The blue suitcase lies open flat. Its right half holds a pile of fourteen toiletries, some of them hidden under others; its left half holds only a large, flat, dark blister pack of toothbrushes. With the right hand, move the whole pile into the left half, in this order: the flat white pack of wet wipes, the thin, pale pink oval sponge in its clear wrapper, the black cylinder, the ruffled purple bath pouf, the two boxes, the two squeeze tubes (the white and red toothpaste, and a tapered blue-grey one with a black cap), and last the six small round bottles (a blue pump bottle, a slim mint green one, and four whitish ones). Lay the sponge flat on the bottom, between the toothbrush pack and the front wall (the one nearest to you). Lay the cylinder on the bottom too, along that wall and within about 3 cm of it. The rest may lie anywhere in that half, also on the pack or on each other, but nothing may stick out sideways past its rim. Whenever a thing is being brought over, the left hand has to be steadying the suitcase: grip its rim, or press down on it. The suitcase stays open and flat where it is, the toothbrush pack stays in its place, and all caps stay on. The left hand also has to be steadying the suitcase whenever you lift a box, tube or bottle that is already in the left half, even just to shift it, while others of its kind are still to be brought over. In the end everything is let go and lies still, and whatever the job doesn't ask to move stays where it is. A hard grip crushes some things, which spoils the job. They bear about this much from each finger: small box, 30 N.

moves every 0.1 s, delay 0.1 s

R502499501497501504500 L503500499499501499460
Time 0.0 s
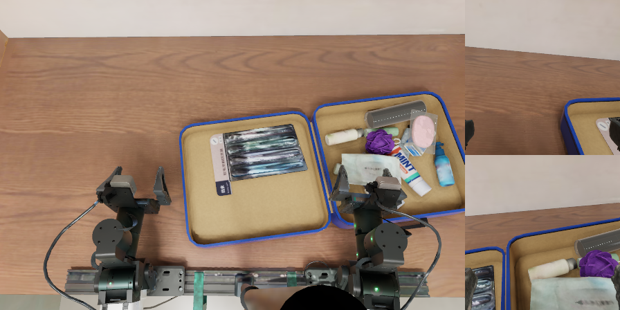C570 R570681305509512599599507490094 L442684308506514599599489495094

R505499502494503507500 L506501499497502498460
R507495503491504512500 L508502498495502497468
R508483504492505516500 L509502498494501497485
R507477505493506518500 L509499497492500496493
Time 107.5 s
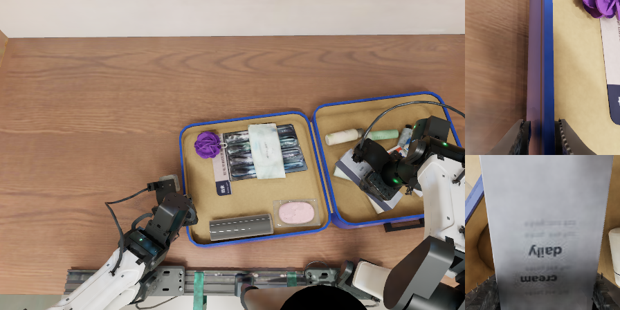C570 R576700302480597510570507571048 L464720298517575564594469512015

R467488498503490498500
R459490494503487498500
R457492492502487499500
R458493492502488499500
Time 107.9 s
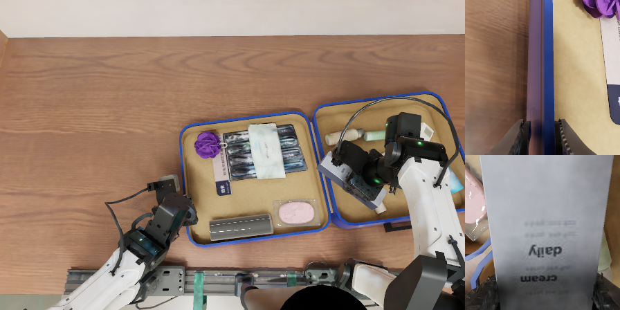C570 R564699302480598508558505581048 L464720298517575564594469512015

R458493493502488499500
R470494494502492499500
R470494495502492499500
R466494495503490499500
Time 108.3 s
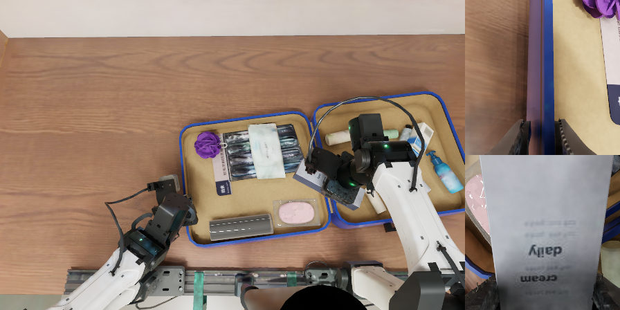C570 R552699300481598504547505588048 L464720298517575564594469512015

R459493495503487499500
R470493498503491500500
R469493500503492500500
R464492502503490500500
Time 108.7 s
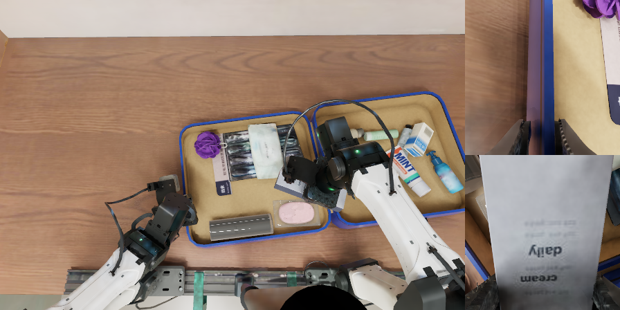C570 R541699297483598501534505594048 L464720298517575564594469512015

R456491502503487500500
R466488507504491501500
R465487508505491502500
R461488507505490502500
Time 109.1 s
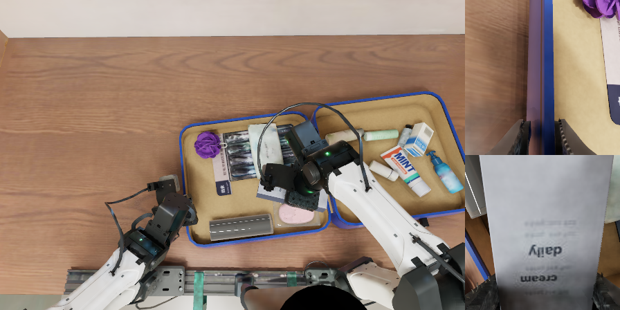C570 R530700295485599497522506597048 L464720298517575564594469512015

R452488505505487503500
R463488506505491503500
R463490505505490503500
R459492504504489503500
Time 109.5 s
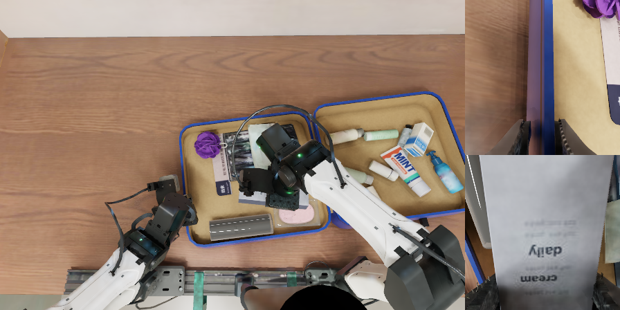C570 R519700294485599496509505599048 L464720298517575564594469512015

R451494503504486503500
R463493503503490503500
R469502502502491503500
R471512501502491502500
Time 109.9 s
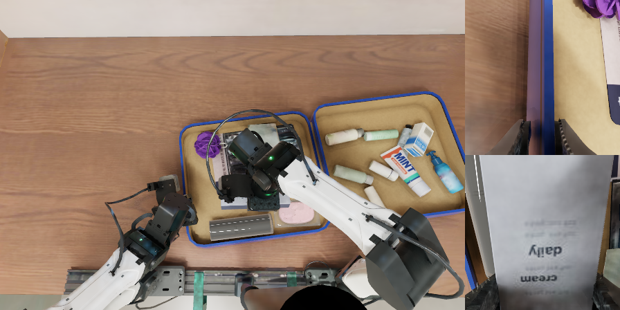C570 R508703293486599495497505600048 L464720298517575564594469512015

R470518499501490501500
R479522499501493501500
R487522502502496502500
R494520501501497502500
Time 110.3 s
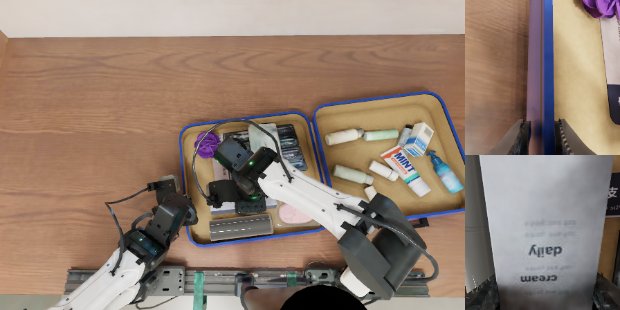C570 R501711294485599495490504599048 L464720298517575564594469512015

R498521498
R497517499501497501500
R496513500501498502500
R497508498
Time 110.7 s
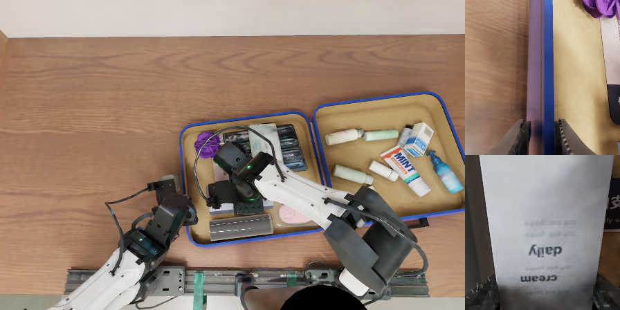C570 R501718294485599495490503599048 L464720298517575564594469512015

R496506499
R496506499501498501500
R495507499501498501500
R497506498
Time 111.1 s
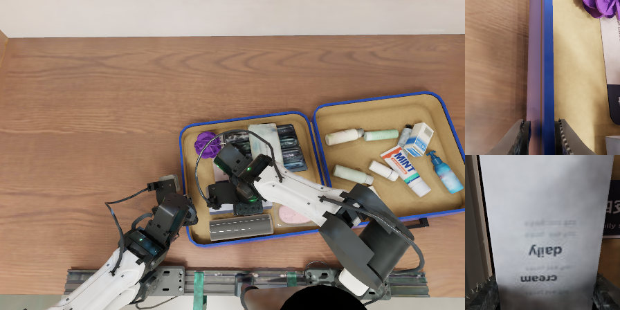C570 R500721294484599496490502599048 L464720298517575564594469512015

R496506499501498501500
R495506501501498502500
R495504500
R497502499
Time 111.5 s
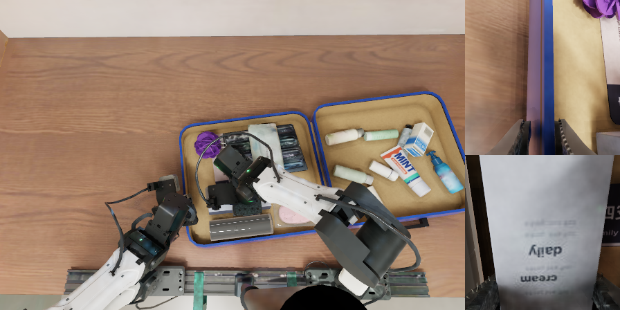C570 R500723295483599497490501599048 L464720298517575564594469512015

R497500498
R498500498
R498500498
R497500498
R497500498
R498500498
R498500498
R498500499
R498500499
R498500499
hold
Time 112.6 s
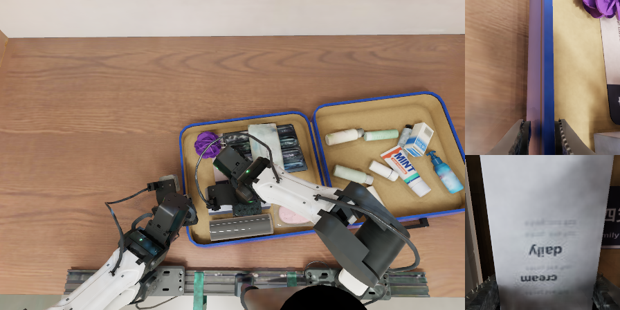C570 R500723295483599497489501599048 L464720298517575564594469512015

hold
hold
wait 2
R499500499500500501514
R499500499500500501509
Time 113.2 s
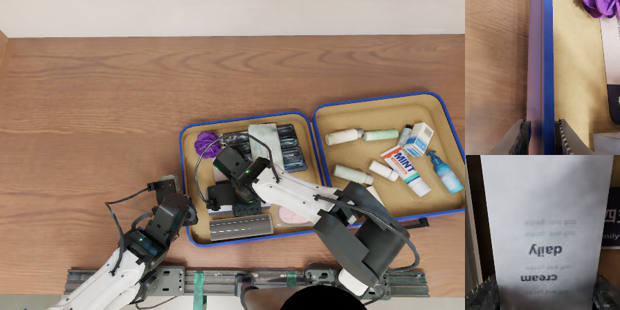C570 R499723295482598497488501599052 L464720298517575564594469512015

R502500499
R504500500
R504500501
R504500501
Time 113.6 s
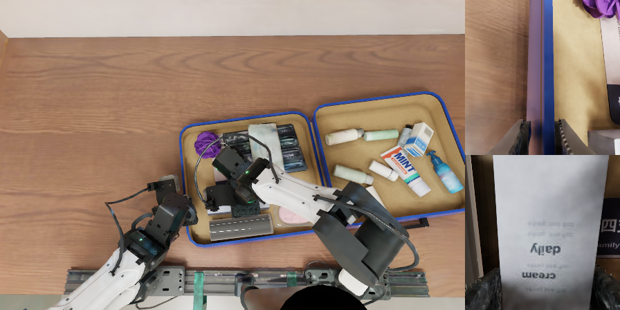C570 R498723294481598496488502599057 L464720298517575564594469512015

R503499502
R500492504502501500500
R497484507503501501500
R493471510505501503500
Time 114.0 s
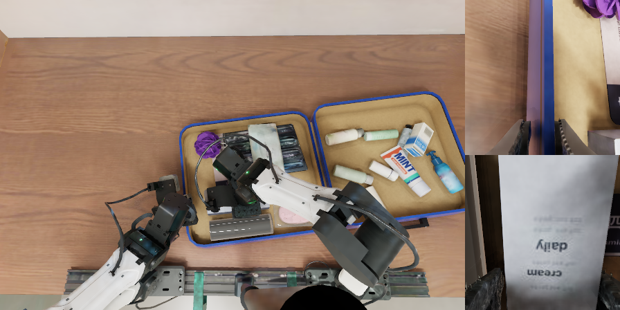C570 R499723293483598495488503599057 L464720298517575564594469512015

R489457514506501505500
R490440520508504508508
R494429524509507509508
R509442521507511507500
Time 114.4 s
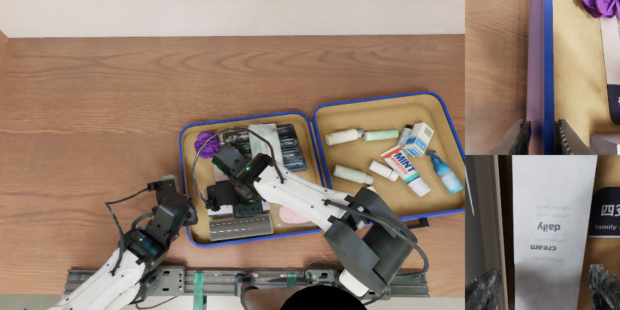C570 R500712293483598495489503599064 L464720298517575564594469512015

R523459519504515504500
R532474513501517500500
R536482513501519500500
R539487514502521501500
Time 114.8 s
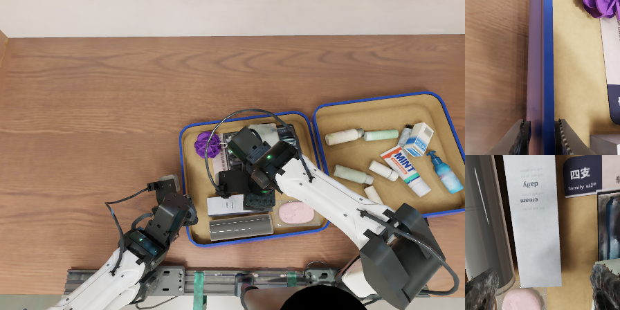C570 R509703297482598498504503600064 L464720298517575564594469512015

R535491511502518501500
R536493511502518501500
R538494513502520501500
R534494512502518501500
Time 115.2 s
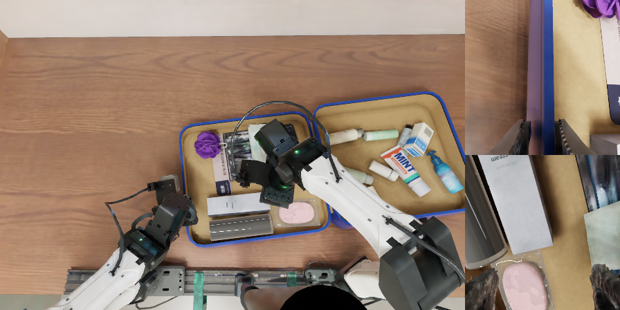C570 R522702300482598501524503597064 L464720298517575564594469512015

R534494513502518502500
R537494513502519502500
R532494512502518502500
R532494512503518503500
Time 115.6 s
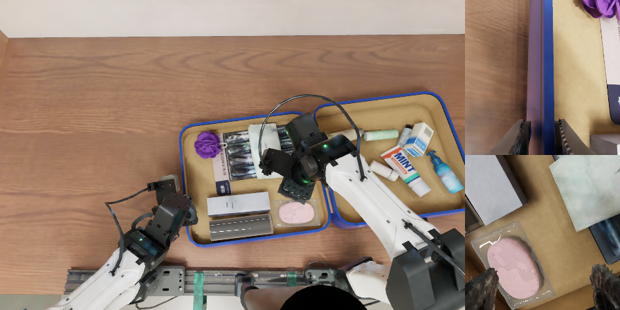C570 R534702304482598505543503590064 L464720298517575564594469512015

R535494512502519503500
R531494511502517503500
R531494512503517504500
R533494512503518505500
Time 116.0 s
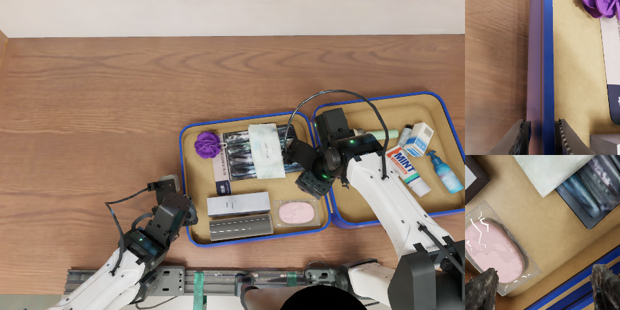C570 R545702306482598508559504581064 L464720298517575564594469512015

R530494512503517505500
R530494513503517505500
R532494513503518505500
R529494512502516505500
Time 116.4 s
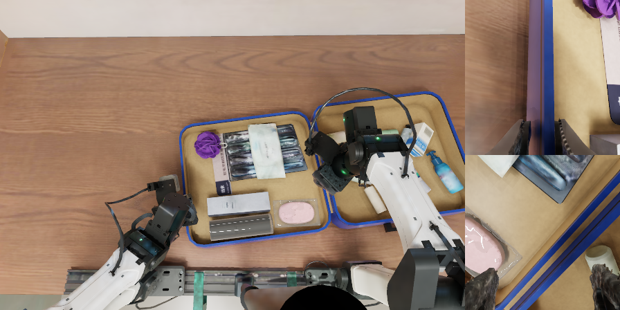C570 R557702309481598512574506568064 L464720298517575564594469512015

R530495513502516505500
R533495516502518505500
R530494517502516505500
R532492521504517505500
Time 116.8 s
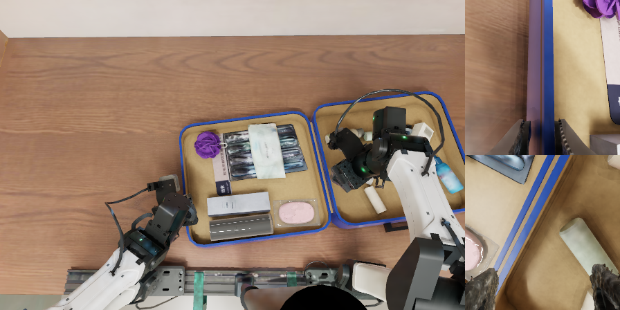C570 R568703310480597513584510553064 L464720298517575564594469512015

R535489524505518505500
R532489523505516505500
R534489523504517505500
R537490524504519505500
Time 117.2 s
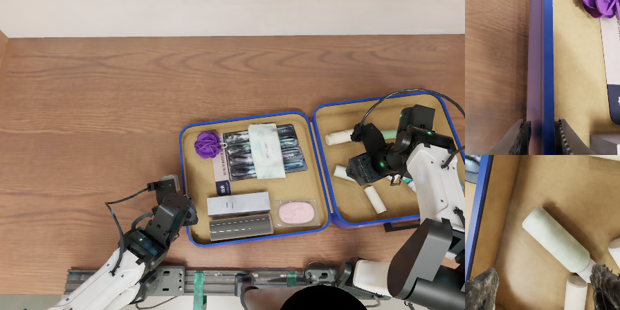C570 R578703314479596517592514537064 L464720298517575564594469512015

R533490522504517504500
R535491521504517505500
R538490523505519506500
R536490521504517505500
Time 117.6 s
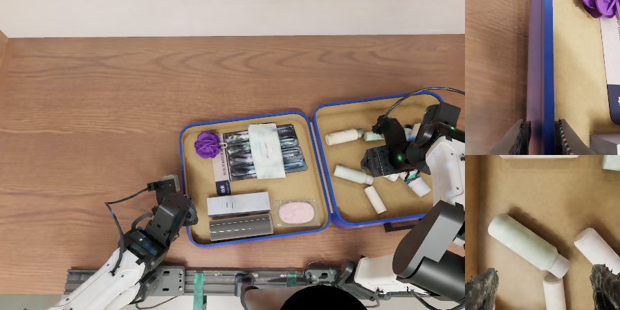C570 R589703318478595521596518519064 L464720298517575564594469512015

R536490521504518505500
R539490522504519506500
R536490519503517505500
R537491518503518506500
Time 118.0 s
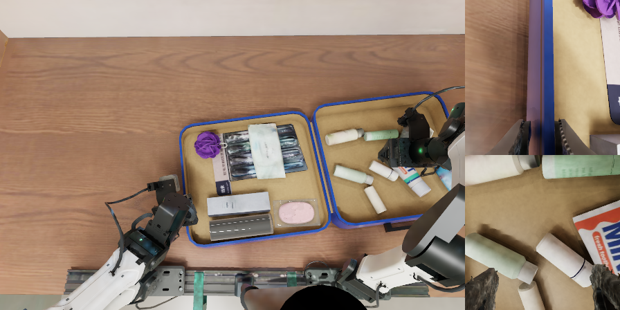C570 R601703322478594525597523501064 L464720298517575564594469512015

R539491520503519507500
R537491519503517506500
R538492518503518506500
R540491518503519507500
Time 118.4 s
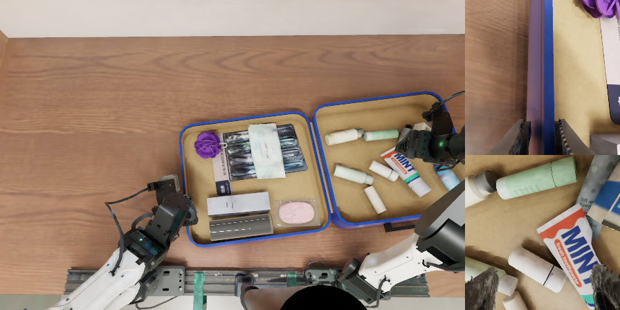C570 R611703325477593529595528485064 L464720298517575564594469512015

R538491517503517506500
R537492517503517506500
R534492516503516506500
R534492516503516505500
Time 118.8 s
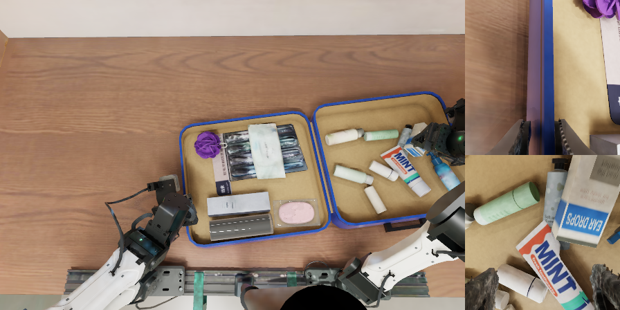C570 R622703329476591533589534470064 L464720298517575564594469512015

R529492513503514505500
R525492512502512504500
R521492511502510504500
R520493510503509503500
